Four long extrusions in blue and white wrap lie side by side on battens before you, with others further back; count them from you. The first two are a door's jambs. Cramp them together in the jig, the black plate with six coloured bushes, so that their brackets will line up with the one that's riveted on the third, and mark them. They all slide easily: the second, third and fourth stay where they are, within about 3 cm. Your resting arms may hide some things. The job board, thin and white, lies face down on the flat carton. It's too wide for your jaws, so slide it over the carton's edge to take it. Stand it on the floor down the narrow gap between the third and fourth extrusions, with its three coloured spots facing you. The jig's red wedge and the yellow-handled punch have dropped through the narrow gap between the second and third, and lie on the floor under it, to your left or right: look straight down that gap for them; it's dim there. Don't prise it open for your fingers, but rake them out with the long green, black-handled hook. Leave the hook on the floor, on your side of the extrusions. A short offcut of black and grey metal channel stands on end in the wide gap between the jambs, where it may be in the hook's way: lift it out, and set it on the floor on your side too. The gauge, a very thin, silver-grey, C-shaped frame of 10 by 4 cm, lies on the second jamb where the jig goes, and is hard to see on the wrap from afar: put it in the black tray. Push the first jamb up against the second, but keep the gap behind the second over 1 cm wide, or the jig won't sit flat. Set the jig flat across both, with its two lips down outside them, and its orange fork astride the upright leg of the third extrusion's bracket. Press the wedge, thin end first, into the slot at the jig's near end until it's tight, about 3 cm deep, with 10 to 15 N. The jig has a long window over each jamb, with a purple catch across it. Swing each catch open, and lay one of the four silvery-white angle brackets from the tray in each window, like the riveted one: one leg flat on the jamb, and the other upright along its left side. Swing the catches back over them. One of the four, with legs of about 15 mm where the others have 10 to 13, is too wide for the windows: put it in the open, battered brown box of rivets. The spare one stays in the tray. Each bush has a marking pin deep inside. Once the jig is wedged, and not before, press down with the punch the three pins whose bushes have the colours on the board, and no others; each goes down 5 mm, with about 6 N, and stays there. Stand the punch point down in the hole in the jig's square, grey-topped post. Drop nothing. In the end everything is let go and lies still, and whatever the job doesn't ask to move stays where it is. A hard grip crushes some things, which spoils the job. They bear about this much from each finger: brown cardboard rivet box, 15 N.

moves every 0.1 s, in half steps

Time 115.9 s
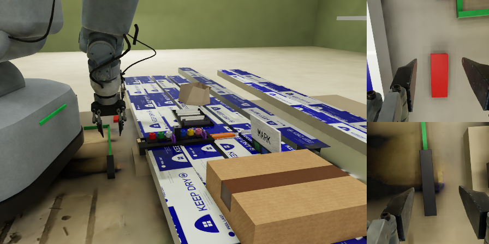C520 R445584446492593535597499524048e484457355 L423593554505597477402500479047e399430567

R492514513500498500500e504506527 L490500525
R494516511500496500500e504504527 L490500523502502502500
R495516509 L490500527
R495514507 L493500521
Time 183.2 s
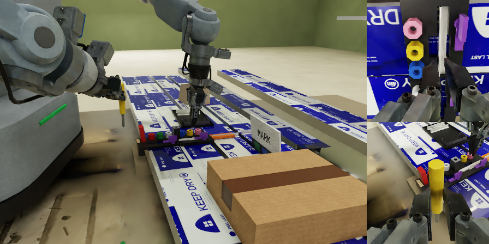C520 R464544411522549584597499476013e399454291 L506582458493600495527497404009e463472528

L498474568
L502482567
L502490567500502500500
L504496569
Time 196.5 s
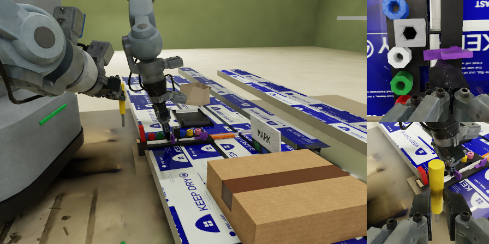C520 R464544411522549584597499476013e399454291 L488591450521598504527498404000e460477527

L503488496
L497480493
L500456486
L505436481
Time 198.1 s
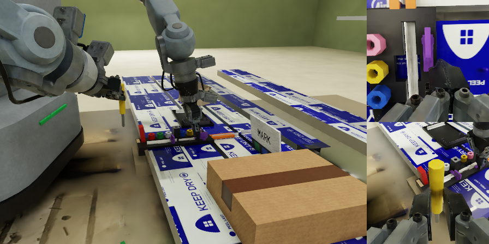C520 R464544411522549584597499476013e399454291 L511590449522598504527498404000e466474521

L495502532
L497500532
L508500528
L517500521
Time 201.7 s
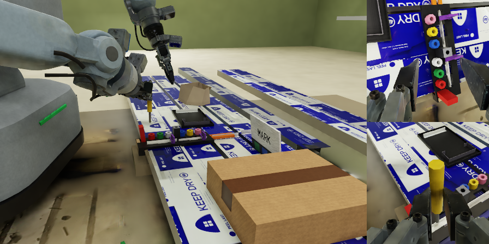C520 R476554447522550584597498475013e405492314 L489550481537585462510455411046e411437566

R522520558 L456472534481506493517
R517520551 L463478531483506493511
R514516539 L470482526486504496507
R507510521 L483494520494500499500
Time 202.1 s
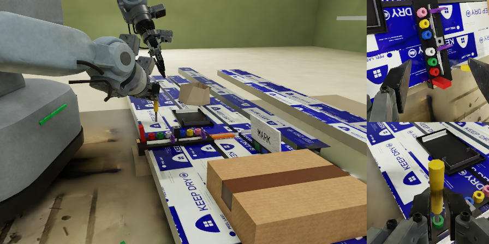C520 R479557457522550584597499475013e409499322 L483545486539578451505445416059e399428567

R506510517 L488494514494500497510
R507512517 L486492510492502497510
R507510519 L485496518494500497507
R506510515 L488496512496502497500
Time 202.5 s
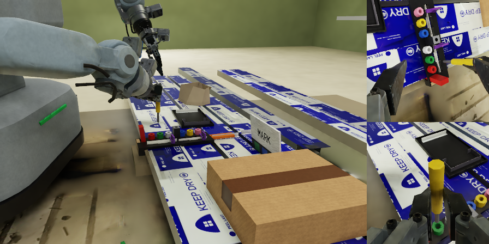C520 R480559460522550584597499475013e410501324 L481543488540575447503442419068e395426567

R504508515 L488496510496502499500
R502508512 L490496511
R504508513 L490496511496500499500
R504508513 L491496509494500497500
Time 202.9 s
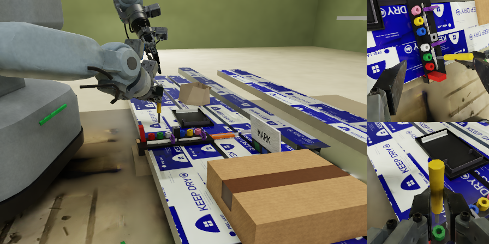C520 R481560463522550584597499475013e411502327 L479541489541572444501439421068e393424567

R503504509 L493500509
R502504502 L495502507
hold
hold
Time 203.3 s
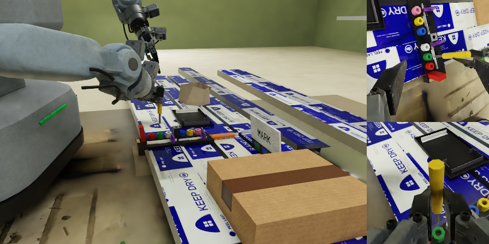C520 R481561463522550584597499475013e411503328 L478541490541572444501438421068e392423566

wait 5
R500514498
R501526494
R499530492
R497526491
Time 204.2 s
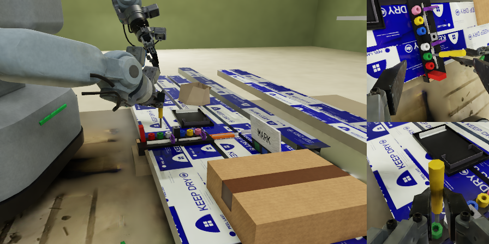C520 R482565462522550584597498475013e412503328 L478541490541572444501438421068e392423566

R497520495
R496518497
R496516499
R496512499
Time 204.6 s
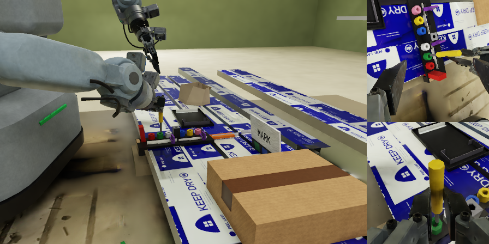C520 R482568462523550584597498475013e411503329 L478541490541572444501438421068e392423566

R496512499
R496512501
R496512499
R496508497
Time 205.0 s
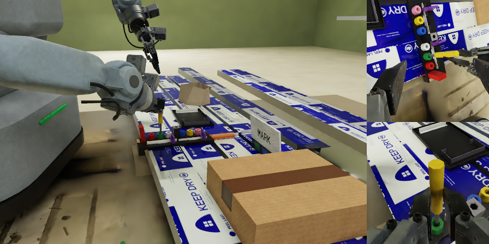C520 R482569462522549584597498475013e411504329 L478541490541572444501438421068e392423566

R497508495
R497508495
R497508495
R497508495
R498506498
hold
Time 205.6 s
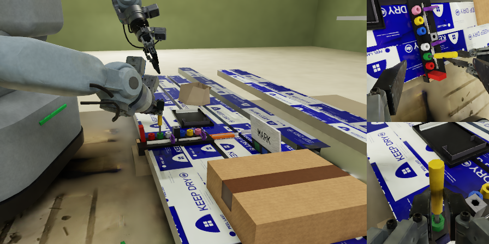C520 R481570462522550584597498475013e411504329 L478541490541572444501438421068e392423566

hold
R500506498
R499512496
R499512496
R499512494
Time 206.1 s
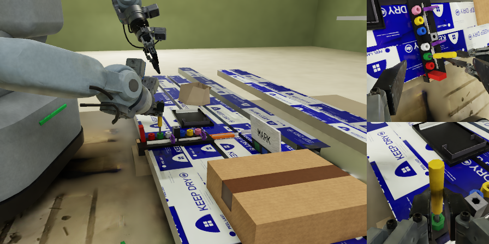C520 R481571461522550584597498475013e411504329 L478541490541572444501438421068e392423566

R497514491
R497516491
R498520490
R496524487
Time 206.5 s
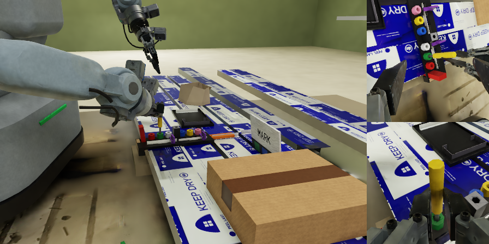C520 R481572461522549585597498476013e411504329 L478541490541572444501438421068e392423566

R496522487
R496520487
R498518490
R498518490
R498518490
R498516490
R498516490
R498516490
R498516490
R496520487
R496526485
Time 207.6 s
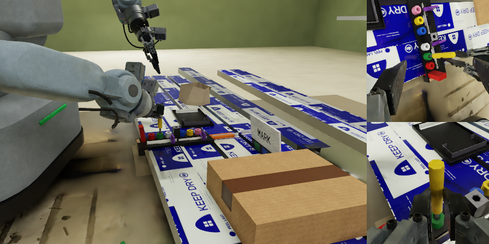C520 R481572461522548585597498476013e411504330 L478541490541572444501438421068e392423566

R496528483
R494528483
R494526485
R496526485
R496526485
R496526483
R494526485
R494526485
R496526483
R498518490
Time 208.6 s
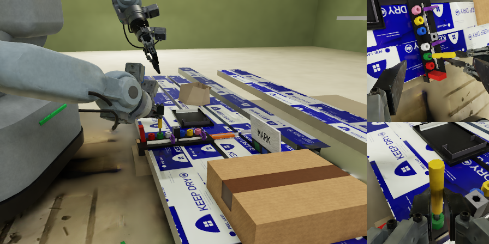C520 R481572461522548585597498476013e411504330 L478541490541572444501438421068e392423566

R499508496
R500496498
R500484500
R502470502
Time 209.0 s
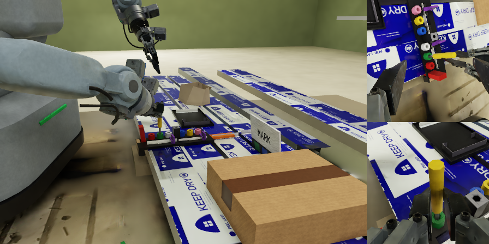C520 R481571461522551583597499475013e411504330 L478541490541572444501438421068e392423566

R501458504
R521466521
R541478539
R559488537
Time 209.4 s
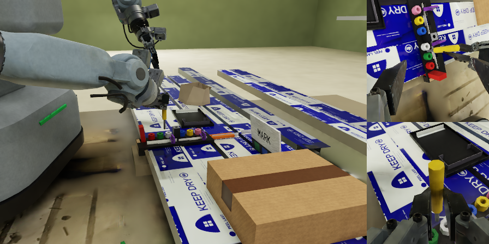C520 R484567465522551583597498475013e414505331 L478541490541572444501438421069e392423566

R558496521
R543500509
R536502501
R531502497
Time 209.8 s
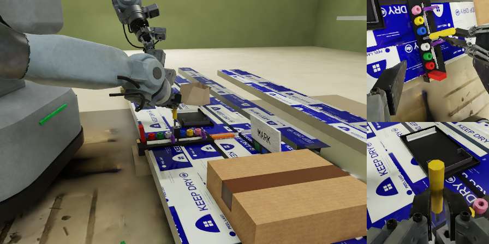C520 R494567467522551583597499476013e420506336 L478541490541572444501438421069e392423566

R533500495
R529498496
R522498499
R514502500
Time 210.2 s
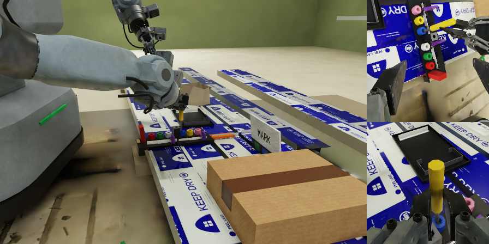C520 R498568466522551583597498475013e423506337 L478541490541572444501438421069e392423566

R506506503
R502506502
R500506502
R500510502
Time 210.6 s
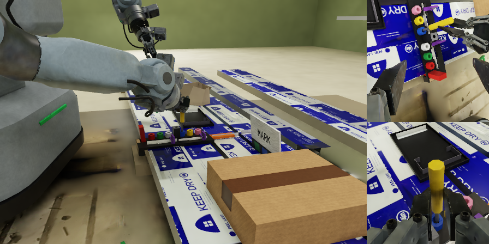C520 R499569466522550583597498475013e423506337 L478541490541572444501438421069e392423566

R499508504
R500504502
hold
R500498502
hold
R500498502
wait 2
R500508500
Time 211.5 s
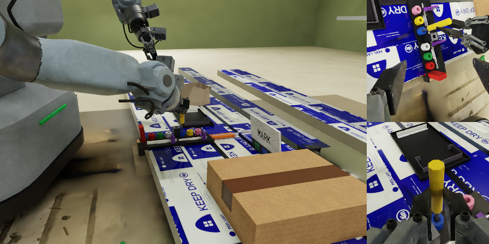C520 R499571466522550584597498475013e423506338 L478541490541572444501438421069e392423566

R498516498
R498514498
R499514496
R499520494
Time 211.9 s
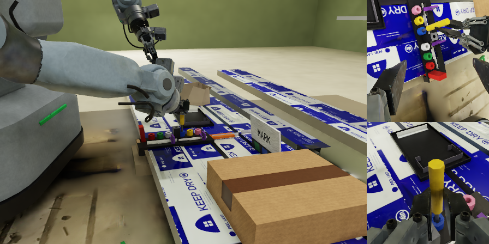C520 R499572466522549584597498476013e423507338 L478541490541572444501438421069e392423566

R497522491
R498524490
R496526487
R496524485
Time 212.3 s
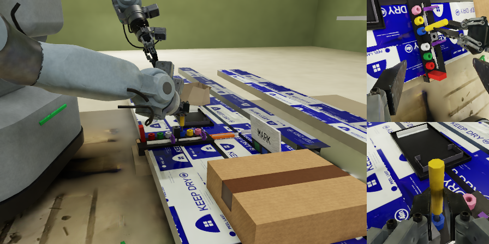C520 R499572466522548585597498476013e423507339 L478541490541572444501438421069e392423566

R496524485
R496524485
R496524485
R496524485
R496524485
R496524485
R496524485
R496524485
R497514491
R499506496
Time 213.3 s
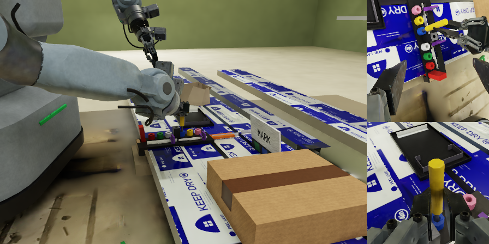C520 R499572467522548585597498476013e423507339 L478541490541572444501438421069e392423566

R500494498498500500490
R500482500
R500468500504500499490
R502460500508500499490
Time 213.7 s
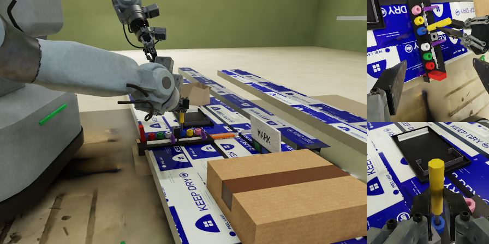C520 R498569467522548585597498476013e423507338 L478541490541572444501438421069e392423566

R518474503
R530490505
R537496508
R530500505
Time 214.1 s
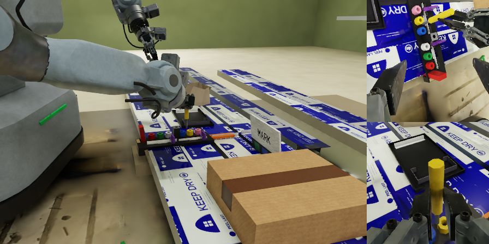C520 R503567468522546586597498476013e425507339 L478541490541572444501438421069e392423566

R524500504
R514498500
R508502501
R504508499
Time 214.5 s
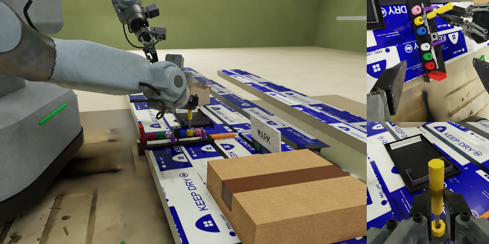C520 R505568468522546586597498476013e427507341 L478541490541572444501438421069e392423566

R502508498
R502510498
R500512502
R500510500
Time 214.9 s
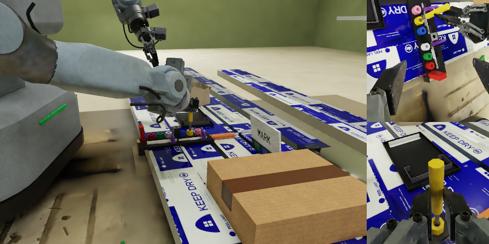C520 R505569468523546586597498476013e427507342 L478541490541572444501438421069e392423566

R500506500
R500504500
R500504500
hold
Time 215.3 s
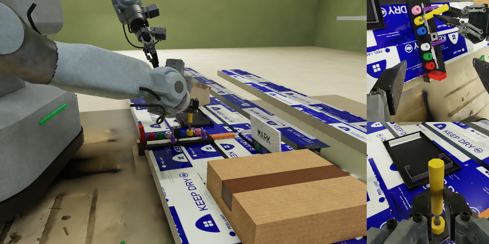C520 R505570468522546586597498476013e427507342 L478541490541572444501438421069e392423566

hold
R501510496
R499516496
R499514496
R497516495
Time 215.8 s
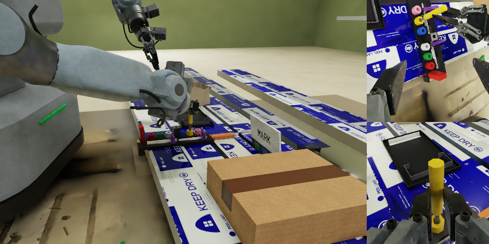C520 R505571468522545586597498476013e427507342 L478541490541572444501438421069e392423566

R497520493
R497524491
R496524489
R494526487
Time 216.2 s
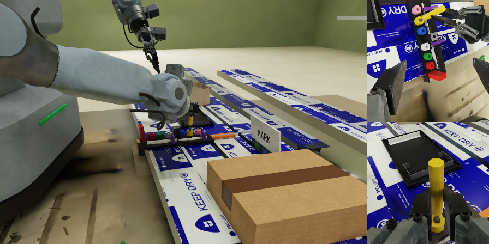C520 R505572468522544587597498476013e427508343 L478541490541572444501438421069e392423566

R494526485
R494526485
R494526485
R494526485
R494526485
R494526485494502501490
R494526485494502501490
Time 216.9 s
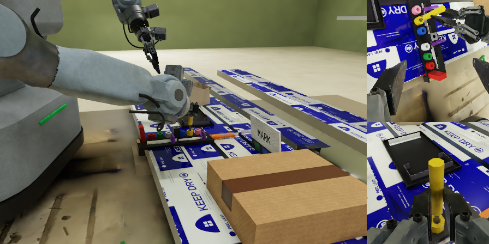C520 R505572468523543587597497476013e427508343 L478541490541572444501438421069e392423566

R494526485
R494526485495500503490
R494526485495500503490
R494526485493500503490
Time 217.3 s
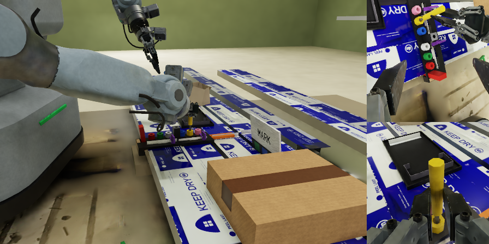C520 R505572468523543587597497476013e427508343 L478541490541572444501438421069e392423566

R494526485493502503490
R494526485493502503490
R494526485495502503490
R494526485495502503490
R498516490495502503490
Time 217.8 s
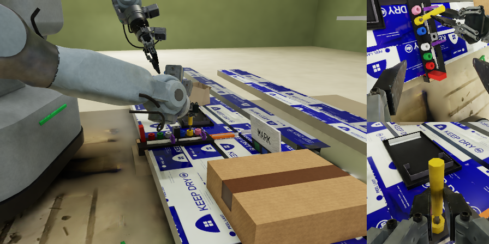C520 R505572469523543587597497476013e427508343 L478541490541572444501438421069e392423566

R499506496495502503490
R498494498
R500484498
R500470498
